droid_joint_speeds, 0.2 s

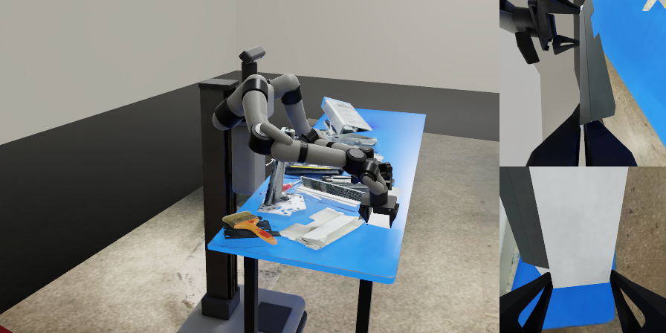R joints -44 53 -41 -88 -5 18 -72, 566 -268 87, 7 25 -96, 99 -9 5, 70. L joints -13 18 -23 -95 -71 -39 -15, 575 -69 128, 45 -86 -25, -4 26 -97, 3. Torso joints 589. Base. Camera 664 -1829 830, -31 89 -34, 94 33 0

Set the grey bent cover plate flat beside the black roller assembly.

[-0.01, 0.00, 0.01, 0.00, 0.00, 0.00, 0.00, 0.00, 0.00, 0.00, 0.00, 0.01, -0.08, 0.00, 0.00, 1.00, 0.000, 0.000, 0.000, 0.00]
